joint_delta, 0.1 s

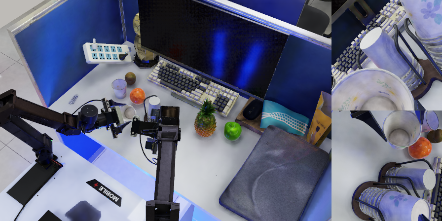R joints 30 71 69 -48 -25 -83, 251 -77 241, 28 65 -71, 76 30 58, 74. L joints -44 70 23 32 -19 33, 302 89 156, 88 -41 -25, -47 -65 -59, 72. Camera -294 -497 1241, 51 33 -79, 55 -84 0

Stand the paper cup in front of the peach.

R554443391692645888499 L659550577342621305498
